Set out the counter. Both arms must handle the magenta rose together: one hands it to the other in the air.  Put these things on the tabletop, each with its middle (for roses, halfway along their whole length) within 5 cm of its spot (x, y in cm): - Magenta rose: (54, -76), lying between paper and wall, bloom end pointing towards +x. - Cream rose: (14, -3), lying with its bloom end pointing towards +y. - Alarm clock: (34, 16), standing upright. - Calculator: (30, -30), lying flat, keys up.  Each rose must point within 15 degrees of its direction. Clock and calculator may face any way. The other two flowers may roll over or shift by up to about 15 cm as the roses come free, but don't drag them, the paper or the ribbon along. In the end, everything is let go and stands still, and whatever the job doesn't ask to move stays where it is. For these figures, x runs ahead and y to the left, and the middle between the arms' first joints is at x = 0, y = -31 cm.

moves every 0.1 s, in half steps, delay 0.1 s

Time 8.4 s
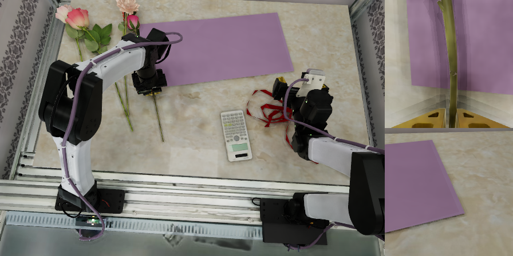C573 R587672341515537592599498484093 L472695340499600497597502522005

L521418484
L519400483506498498496
L511388489508492497496
L506384494510486497496
L492394501508476497496
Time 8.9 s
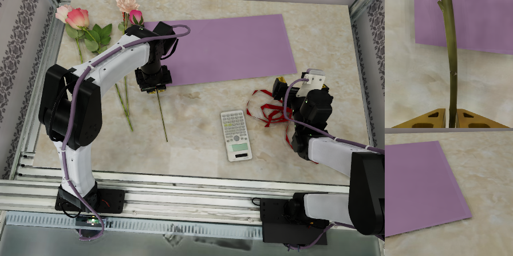C573 R587672341515537592599498484093 L476684338499600497597502523005

L482406503506468498496
L473420512504456500496
L467430518504448500496
L460438527502438500496
L456452529500434500496
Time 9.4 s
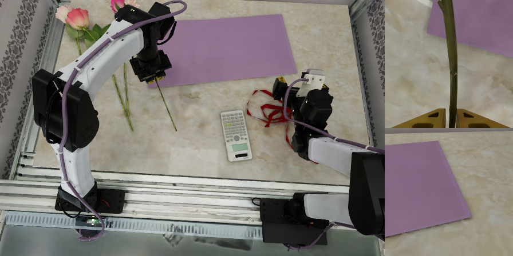C573 R587672341515537592599498484093 L475670342501600500591499542005

L460464525498438502496
L463478521494442502496
L467488514494450502496
L471488514494456502496
L474490508496466502496
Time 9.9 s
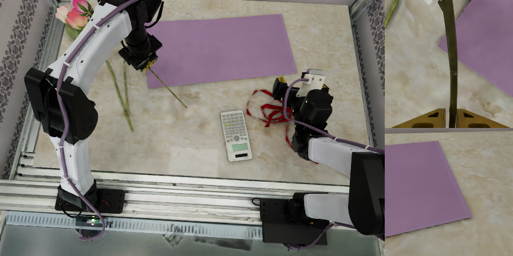C573 R587672341515537592599498484093 L470663348501600501570498571005

L480494507496474502496
L482498499496482502496
L486500501498488502496
L486502499498492502496
L486502501498494502496
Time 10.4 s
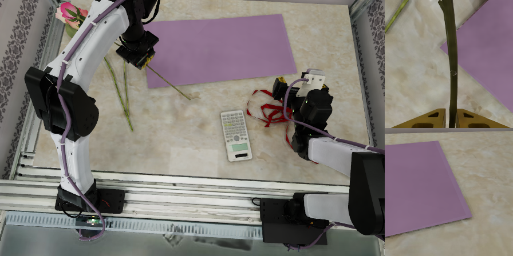C573 R587672341515537592599498484093 L469662349501600500563499577005

L486502501498494502496
L486502501
L486502501
L488502503
L488502503
L488502503
L488500503
L486500503
L488500503
L490500501
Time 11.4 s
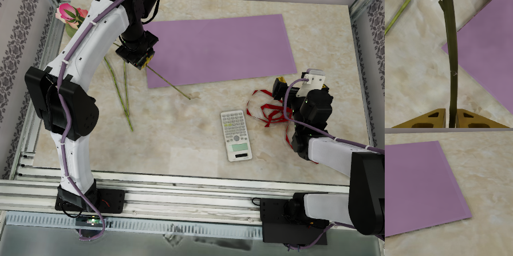C573 R587672341515537592599498484093 L469662349501600500562500578005

L492502501
L492500501
L492500501
L492500501
L492500501
L492500501
L492500501
L492500501
L494502500
L494502500
L494500500
R490494497498496498500 L494500500
R477488494496492498500 L494502500
R449472486488480497489 L494502500
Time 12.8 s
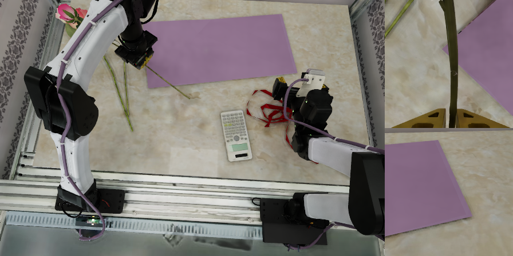C573 R587673341515538591599498484093 L468662349501600499562500579005

R418454482483468493489 L494500500
R384436474477454490481 L496502500
R363430470469446488487 L496500500
R353438458461440487481 L494500500
R354450448455440483487 L496500500
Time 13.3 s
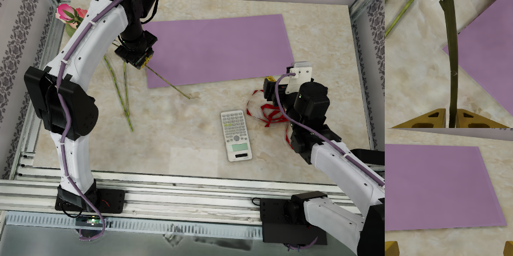C573 R565657338493545589599494511064 L468662349501600499562500579005

R355466440451440481484 L496500500
R355472432451440481491 L494500500
R355482430451440481492 L496500500
R353498430450442479500 L496500500
R353512430452442479500 L496500500
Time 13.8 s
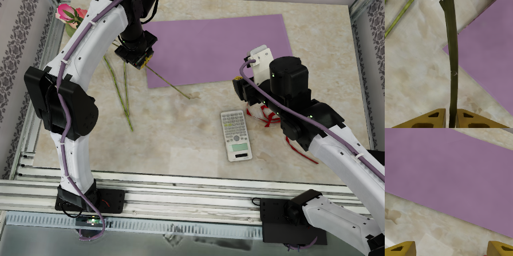C573 R533646331467564569587492549045 L468662349501600499562500579005

R353514430455444481500 L496502500
R366518445461452483500 L496500500
R375522461467458486500 L496500500
R397538483475470490500 L496500500
R410550500481478491500 L496500500
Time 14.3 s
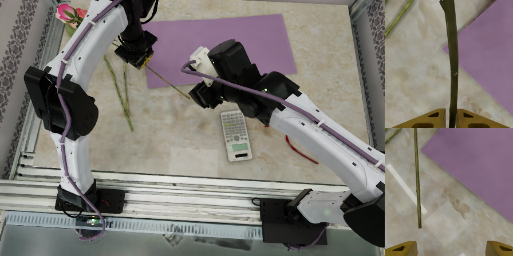C573 R507648325457578545569497572045 L468662349501600499562500579005

R427556515488486495500 L496500500
R434554527492492499500 L496500500
R442546528496494500500 L496500500
R442536530500494506500
R446524526505494508500
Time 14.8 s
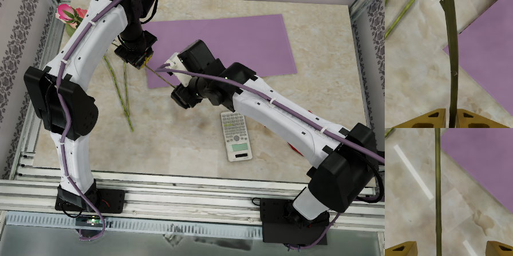C573 R496661328460585535565499576045 L468662349501600499561500579005

R452518523505496508500
R457508517505496508500
R463502515505496508500
R471494510503496508500
R474492508503496508500
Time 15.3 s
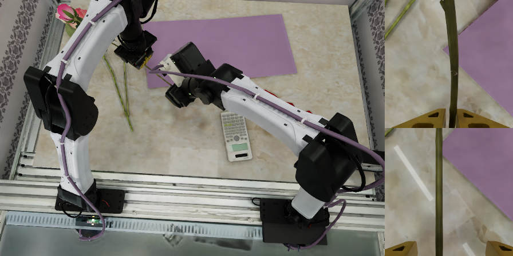C573 R492666331459584535564499577045 L468662349501600499561500579005

R476492506502496506500
R476494506502496506500
R478494506500496506500
R478494506500498506500
R478494504
R478496504
R478494504
R478496504
R478496504
R478494504
R478496504
R478496504
R478496504
R478496504
R478496504
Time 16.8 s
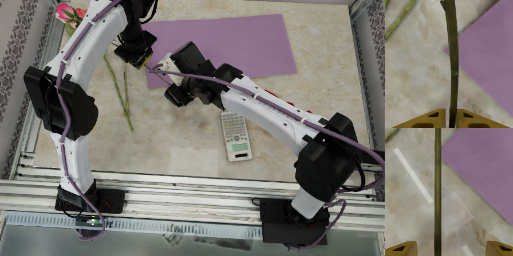C573 R492666331458583536564499577045 L467662349500600499561500579005

R480496501
R486496499
R492496501
hold
hold
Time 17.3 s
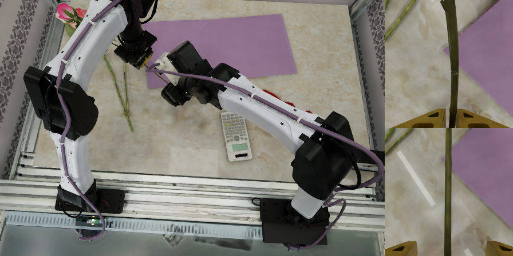C573 R489665332456582536563500577045 L467662349500600499561500579005

hold
hold
R502502500500500498460
R502500500500500498460
R504500500500500498477
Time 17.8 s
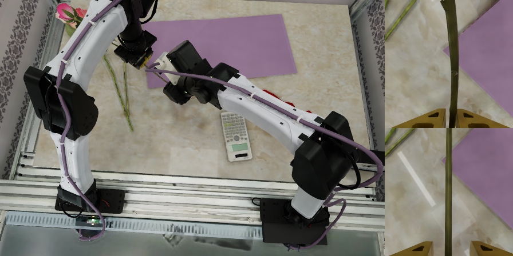C573 R488665332455582535563501578005 L467662349500600500561500579005

R504500502
R506500502
R506500502
R506500502
R506500502
R506500502
R506500502 L500500500500502500531
R506500502 L500502500500502500531
R506502502 L500502500500502500521
R506504500
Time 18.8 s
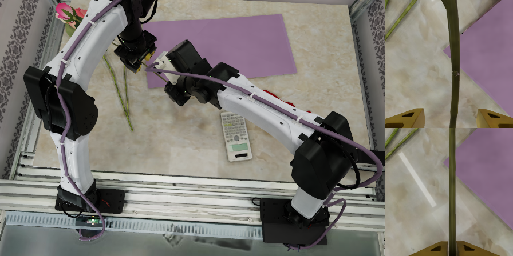C573 R488665332455582535563501578004 L467662349500600499561501579034

R506504500
R506504500
R506504500 L500492500
R506504500 L498486498
R520504501500504498497 L493472492
R532504502500506498497 L489458487
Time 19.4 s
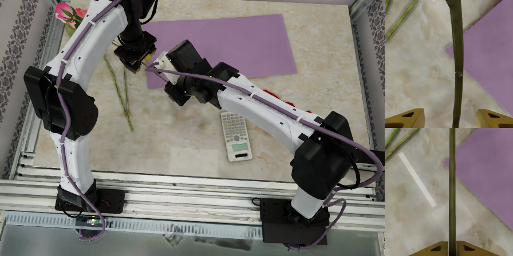C573 R488665332455582535563501578004 L467662348500600498561501579034

R568504503498516498497 L484448477504506498500
R603502507498524498497 L482436467506510498500
R641486516502536500497 L479440453508514495500
R658466525506542504497 L476452438506518498500
R666460526508546505497 L477472431504522498500
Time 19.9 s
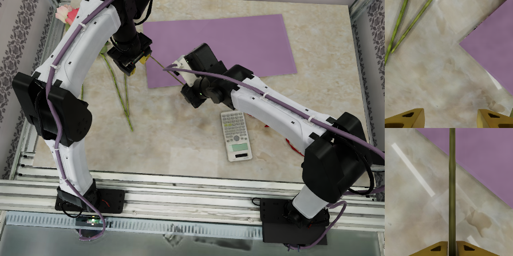C573 R507670332464586536573502568004 L463656340499600496566503575034

R668466526508548505497 L482482441508524495500
R668478520508546503497 L488488449510526495500
R665484514508546501497 L495488456514526493500
R663490506508542501497 L511488463516526493500
R662494500508540501497 L524492466516526493500
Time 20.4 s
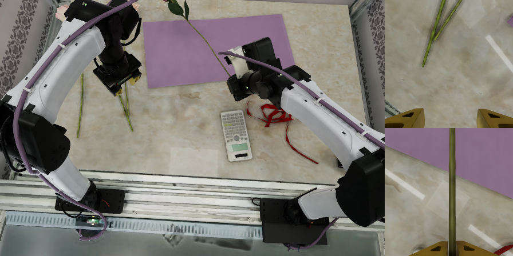C573 R541668336476586545590502543004 L457656325497600492575507566034

R662500490508536501497 L552498474516526493507
R659504483508532499497 L573504481516526493507
R653508479508528499497 L593508489515522491509
R647508478510524501497 L606510492513520491506
R645510478510522501497 L614514494511516491510
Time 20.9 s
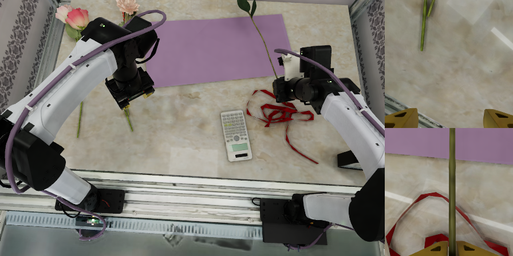C573 R574671334491587548599501517004 L467658317497600495585505552045

R643510478510520501497 L618520496510512493507
R641510480510520501497 L622522501509510491509
R639512480510518499497 L627518505511510489506
R625530483508514499497 L627514503511508489509
R611548484504510502497 L630514501511510489507
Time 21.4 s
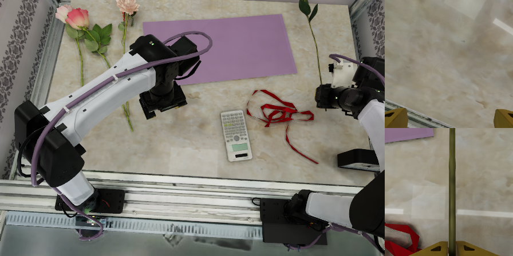C573 R610675329505587550600500492004 L489663311496600495593506537061

R586562492504504502497 L630516497509510489510
R568568497508498501497 L628518495507510489507
R542566505510494499497 L628518493507510491509
R526568504510492499497 L626520491505510492506
R510556505510492499497 L623520485506512494509
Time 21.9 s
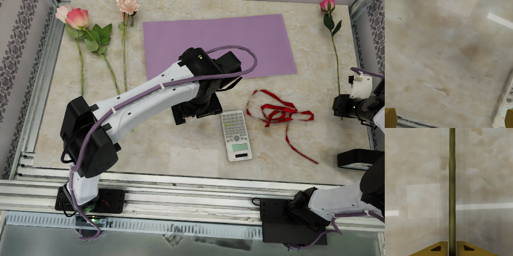C573 R625689326506588547599500486004 L512668308498600498597502526076

R503544508510492499497 L615520480502512496507
R496534500508494501497 L607522476500512498509
R494528494504494502497 L600526473500512500506
R491522491502496504497 L582536472498510502507
R489518489 L566544471498508504500
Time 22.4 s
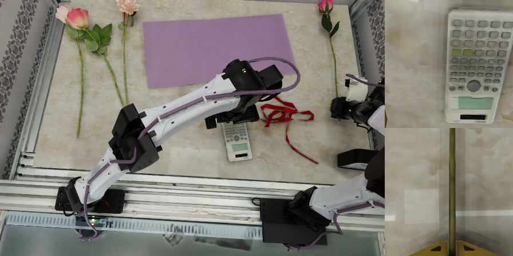C573 R627694329507586551599499488004 L535673305502600501599498514089

R489516487 L538550477496504506500
R487514487 L523550484498500506500
R487514487 L509542489
R487514487 L510532493
R487514487 L512526493
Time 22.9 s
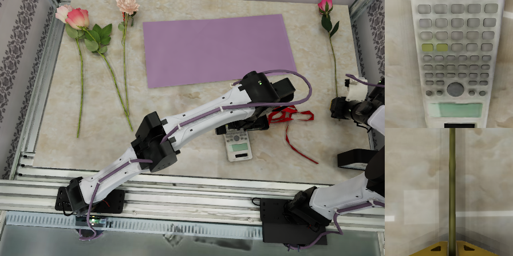C573 R627694329507586551599499488004 L538681303498600499599503511091

R487514487 L522510496503498492500
R489512489 L528500500503498490500
R491508491 L528494500505498490500
R493506492 L528488500505498488500
R495506492 L526490500505498490500
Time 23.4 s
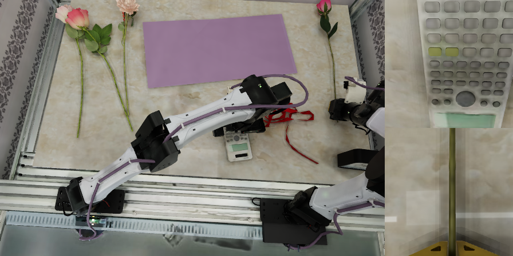C573 R626695328506585552599500489004 L537684302495600498599506511091

R495504492 L526490498505498490500
R496504494 L526490498503498490500
R496504494 L526490498503498490500
R496504494 L526490498503498490500
R496504494 L526490498503498490500
R496504494 L526490498503498490500
R496504494 L526490500503498490500
R496504494 L524494498503498490500
R498504494 L516502499502498494500
R498504494 L512506499
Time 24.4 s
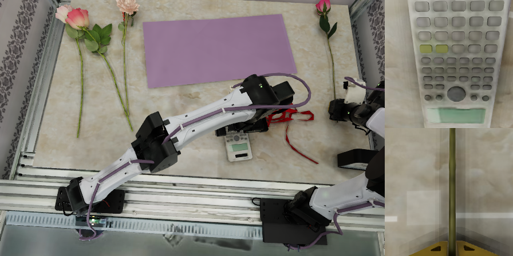C573 R626695328505585552599501489004 L539683303498600499599502510091

R498504494 L508504497
R498504494 L508504497
R498504494 L508506497
R498502494 L508504499
R500502496 L508504497
R500502496 L508504497
R500502496 L508504497
R500502496 L508506497
R500502496 L508504497
R498502496498500500527 L508508497
R500502496498500500527 L508510497
R500492496498500500518 L508518497
R502480500 L506524498
